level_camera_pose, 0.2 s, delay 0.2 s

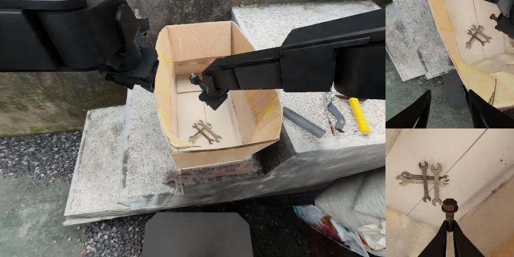R 82 511 392, 10 99 5, 65 -10 75, 8. L -121 298 290, 3 98 19, 98 1 -21, 49. Base. Camera 437, 0 86 50, 100 0 0
R521628348510599505565490575008 L470575322503598519598501479049 B500500500

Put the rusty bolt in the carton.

R522652346511599504565490575000 L470575322503598519598501479050
